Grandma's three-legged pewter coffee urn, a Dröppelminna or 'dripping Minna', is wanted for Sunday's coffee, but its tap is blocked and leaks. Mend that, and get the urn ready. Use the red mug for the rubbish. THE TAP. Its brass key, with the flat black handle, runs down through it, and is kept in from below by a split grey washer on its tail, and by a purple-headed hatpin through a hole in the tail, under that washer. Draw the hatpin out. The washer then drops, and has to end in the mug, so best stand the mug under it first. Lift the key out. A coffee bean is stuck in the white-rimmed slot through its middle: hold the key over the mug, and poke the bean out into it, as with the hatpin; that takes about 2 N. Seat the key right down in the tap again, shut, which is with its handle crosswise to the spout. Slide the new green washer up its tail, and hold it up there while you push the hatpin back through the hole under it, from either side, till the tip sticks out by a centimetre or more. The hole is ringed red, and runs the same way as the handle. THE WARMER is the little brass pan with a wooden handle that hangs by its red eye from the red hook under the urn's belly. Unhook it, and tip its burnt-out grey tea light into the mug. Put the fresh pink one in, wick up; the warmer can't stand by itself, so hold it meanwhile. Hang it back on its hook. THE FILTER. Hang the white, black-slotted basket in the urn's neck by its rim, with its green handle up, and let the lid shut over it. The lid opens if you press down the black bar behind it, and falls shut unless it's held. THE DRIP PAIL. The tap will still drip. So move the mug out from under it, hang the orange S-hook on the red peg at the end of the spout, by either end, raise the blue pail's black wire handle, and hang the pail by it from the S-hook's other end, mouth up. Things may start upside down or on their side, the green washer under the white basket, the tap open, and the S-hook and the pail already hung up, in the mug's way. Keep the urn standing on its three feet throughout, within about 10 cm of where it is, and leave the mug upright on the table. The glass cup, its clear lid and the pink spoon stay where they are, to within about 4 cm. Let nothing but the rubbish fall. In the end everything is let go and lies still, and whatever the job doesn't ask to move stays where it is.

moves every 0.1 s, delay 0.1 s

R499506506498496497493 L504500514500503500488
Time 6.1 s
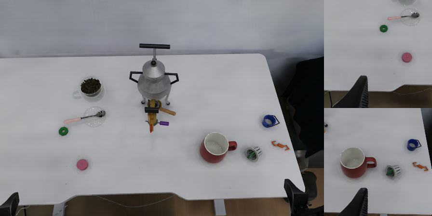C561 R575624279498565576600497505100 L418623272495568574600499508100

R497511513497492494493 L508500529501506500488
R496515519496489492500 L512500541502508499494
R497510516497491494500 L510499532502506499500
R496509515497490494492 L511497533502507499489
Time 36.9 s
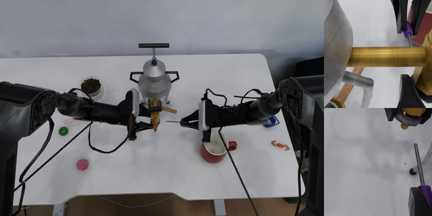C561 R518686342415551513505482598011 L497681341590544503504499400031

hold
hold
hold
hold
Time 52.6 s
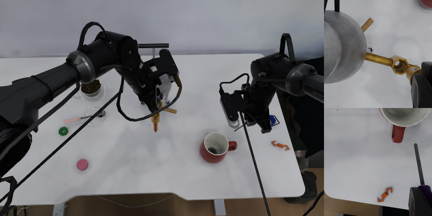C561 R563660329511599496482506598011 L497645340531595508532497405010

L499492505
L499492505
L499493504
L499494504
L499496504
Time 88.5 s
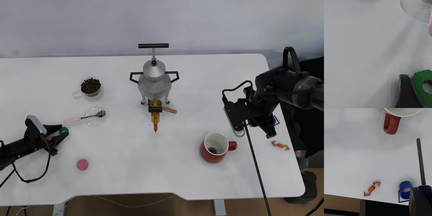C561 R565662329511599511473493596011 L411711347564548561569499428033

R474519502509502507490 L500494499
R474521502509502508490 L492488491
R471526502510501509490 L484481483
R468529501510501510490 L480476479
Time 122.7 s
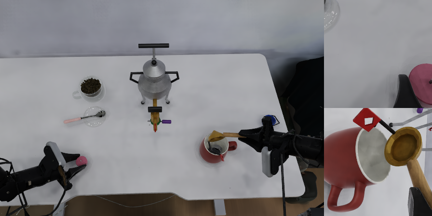C561 R560672324425551542476419553013 L434703315567557547558498419035

R500496500516492499490
R500495499515493497490
R499494499515493495490
R498493499514494494490
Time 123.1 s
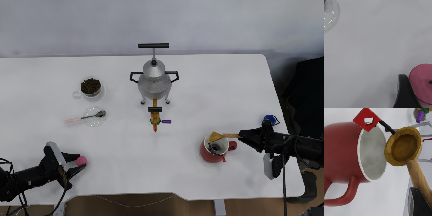C561 R559672324422546542468413536013 L434703315567557547558498419035

R499494500510496496490
R499494500506499499490
R500494501
R499494500
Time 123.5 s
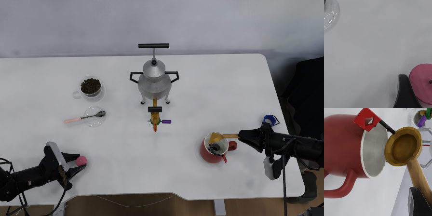C561 R559672324422546542462411526013 L434703315567557547558498419035

R500494501
R500494501
R501495502
R501497502
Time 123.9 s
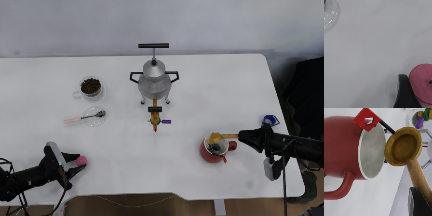C561 R559671323421545542462411525013 L434703315567557547558498419035

R501499501
hold
hold
hold
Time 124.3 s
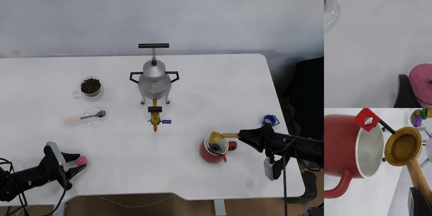C561 R559671323422544543463410525013 L434703315567557547558498419035

hold
R501498501495502503490 L509489505499495501490
R502497503490505505490 L519479509497491502490
R502496503489506507490 L522476512497489502490
R502497504487507506490 L522473515497486502490
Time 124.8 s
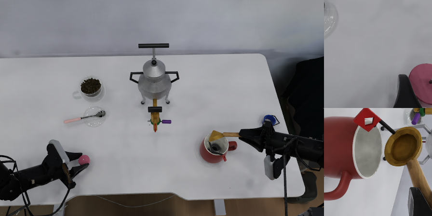C561 R559670324422544544467411531013 L438700316564560548562496421035

R502497504486508504490 L522470515497484502490
R502498503487506503490 L518474513498485502490
R502502503485508502490 L519474510499484501490
R501504502483510502490 L521472509499482501490
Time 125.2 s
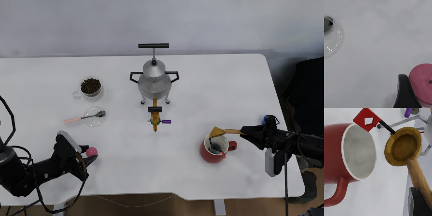C561 R560668325423546545476414546013 L446691319555564553572496431035

R501504501487507500490 L516478507499486500490
R503506500488509503490 L513479505500485500490
R503507499487512505490 L515478502501484500490
R504508498485515508490 L517477498502483499490
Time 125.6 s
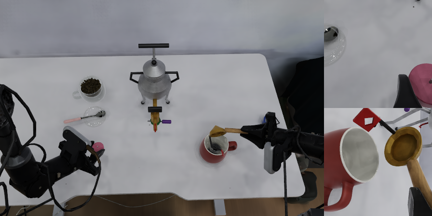C561 R560668326426549545483421559013 L452683320546566560581497442035

R504510498483515509490 L515478497502481499490
R505510498482515510490 L512480495503481498490
R505511497482515511490 L511481494503482498490
R505513496481515511490 L510484492503482497490
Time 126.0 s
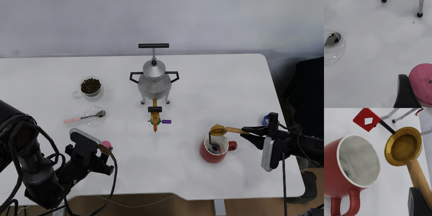C561 R561669326428549550501430571013 L459676318535564569590499456035

R505513496481514511490 L510485490503483497490
R504513495481513512490 L514485492504482496490
R504514493481512513490 L517484495505482495490
R503514492481512514490 L526482503507481494490
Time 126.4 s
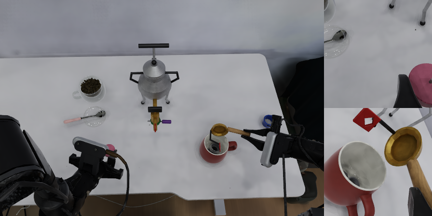C561 R563671325430549552521445581013 L463672314523561576596500471035

R502513492482511514490 L533481508507481494490
R500509494487508510490 L525487508505486496490
R494504498486508508490 L513494504502492498490
R489500502484510507490 L504499501501497499490
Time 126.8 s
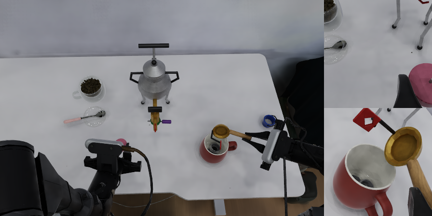C561 R564674323430550552537463585013 L471666316512553584599496489035

R485500503481513507490 L503501500
R485502503480513505490 L504501500
R484504500480513505490 L504500500
R484505498480513504490 L503499500
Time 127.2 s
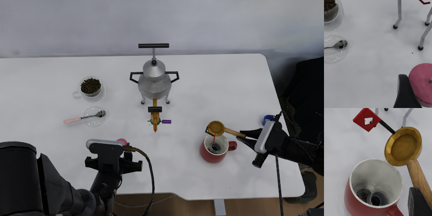C561 R559673324433554551551483585013 L472667316511553584599496490035

R478507493479511505490 L502499501
R472508489479510506490
R466508485480508507490
R463508484482506507490
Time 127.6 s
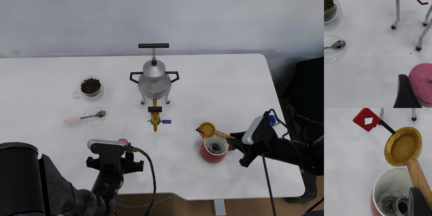C561 R550674322435560546561505579013 L473667316511553584599495490035

R468506486485504506490
R467505487487503506490
R465504486487502506490
R461504484486501507490
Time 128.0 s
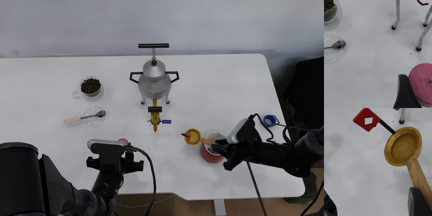C561 R539675317432562539564523574013 L473666316511553584599495490035

R459501485487502508490
R458500485488502508490
R457499486488502508490
R457498491489502508490
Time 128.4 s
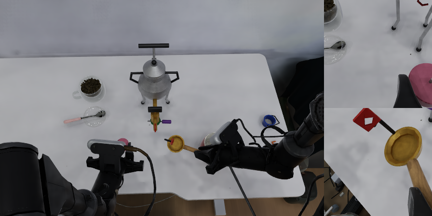C561 R525675311428562532562538568013 L473666316511553584599495490035

R457497495490502509490
R455495501491503509490
R455492509493504509490
R456491514494504509490
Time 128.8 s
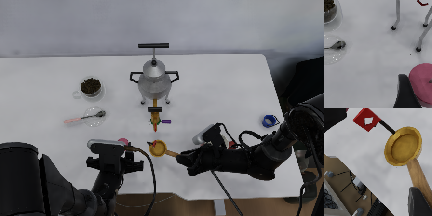C561 R512673308423558527560551561013 L473666316511553584599495490035

R460492516494504508490
R472496513496503506490
R477498512496503504490
R480499511497502503490
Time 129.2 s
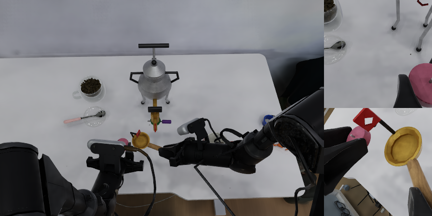C561 R500670312419552527558560555013 L473666316511553584599495490035

R479498511497502503490
R482498510498502502490
R485500509498501502490
R487501508
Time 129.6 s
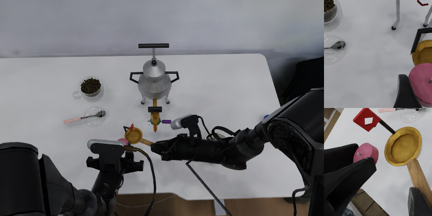C561 R495668315418549528556564552013 L473666316511553584599495490035

R489501507499501501490
R489500506
R489500506499501500490
R488500507499500501490
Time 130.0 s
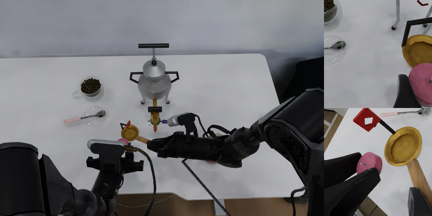C561 R492668317417548529556566550013 L473666316511553584599495490035

R491501505
R494502504
R495503502
R495502502
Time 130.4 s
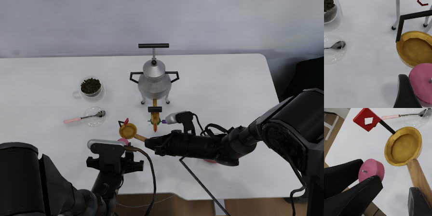C561 R491668318417547529556568548013 L473666316511553584599495490035

R495501502
R495501502
R496501501
R498502500
R499502499
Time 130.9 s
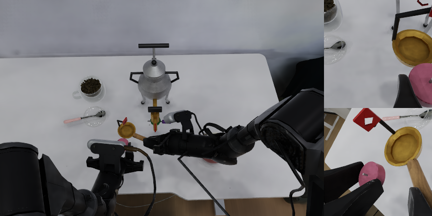C561 R490668319417547529555568549013 L473666316511553584599495490035

hold
hold
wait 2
L501500506499500501490
L502499513
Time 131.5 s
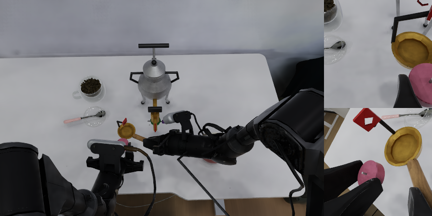C561 R490668318417548529556567549013 L473666316511553584599495490035

L503500518498500502490
L505500518498501503490
L506500517498502503490
L506500516498502502490
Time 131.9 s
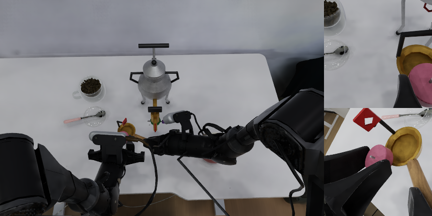C561 R490668318417548529556567549013 L472666322508553584600496493035

L505500512498502502490
L505501509498502502490
L504501508498503501490
L504501505499503501490
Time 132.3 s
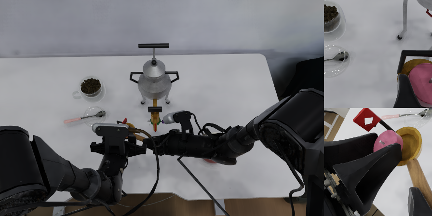C561 R490668318417548529556567549013 L473666327507554584600497493035

L504503503
L503503501
L503506500
L502507500
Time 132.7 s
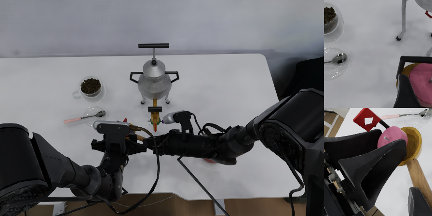C561 R490668318417548529556567549013 L474667328508554583600498492035

L502507500
L502505500
L502502501
L502500501
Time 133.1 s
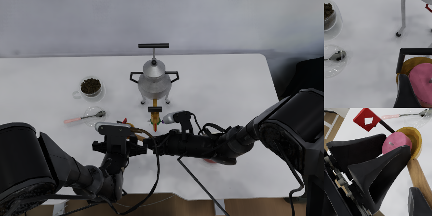C561 R490668318417548529556567549013 L474669327508555583600498491035

L502500501
L502500501
hold
hold
hold
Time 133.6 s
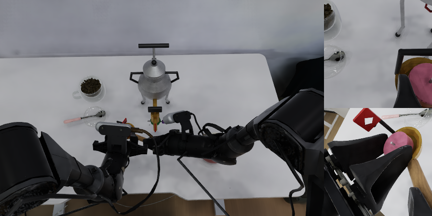C561 R490668318417548529556567549013 L474669327509555583600498491035

hold
hold
L500500500500500500514
L499500500500499500508
L499500500500499500506
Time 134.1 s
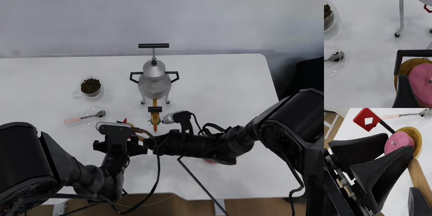C561 R490668318417548529556567549013 L474669328509555583600498490040

hold
L497493487
L496485474
L494479464
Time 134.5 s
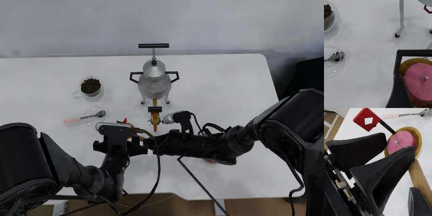C561 R490668318417548529556567549013 L474668326509555583600498491043

L492477460
L492480464
R506487505503501501490 L494487478
R512473509506502503490 L495494489
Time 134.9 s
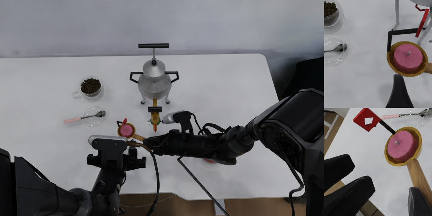C561 R490668318417548529555567549013 L474661315509554583600497492043

R516462512508503504490 L497498495
R520460516510504505490 L498499496
R522462519510505505490 L498499497
R524464520510504505490 L498499497
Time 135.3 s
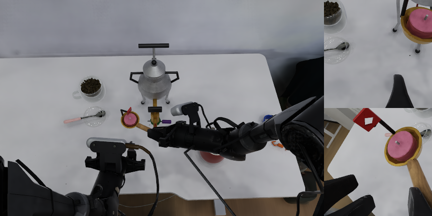C561 R494658323416542535555565553013 L473660314508554583600497492043

R526465522510504505490 L498499497
R526467523510505505490 L499500498
R527468524510505504490
R518477515507503503490
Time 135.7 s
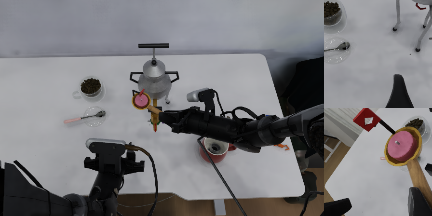C561 R502649331417534544555562556013 L473660313508555583600498491043

R519479516507503503490
R523477520507504504490
R528473526509505505490
R520477520507504504490
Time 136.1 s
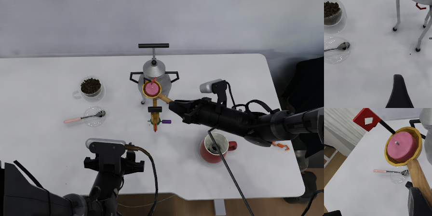C561 R510644337418530549557559557013 L473660313508555583600498491043

R520479520507503504490
R524480521507503504490
R530478525508504504490
R529487531505505503490
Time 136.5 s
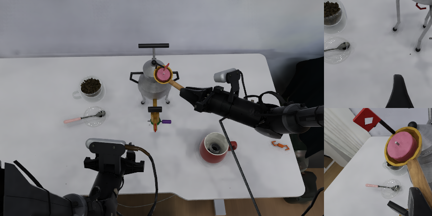C561 R517639344420525554558556560013 L473660313508555583600498491043

R526497535502505503490
R523505536499504502490
R520515533496503501490
R518522530495502500490
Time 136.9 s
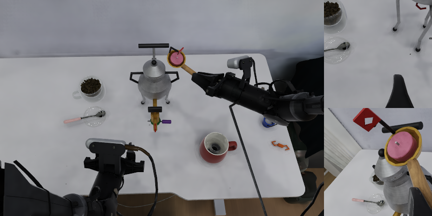C561 R525639356422522559560554559013 L473660313508555583600498491043

R517528528494502499490
R517535522493502498490
R516539516492501498490
R515541512492500497490
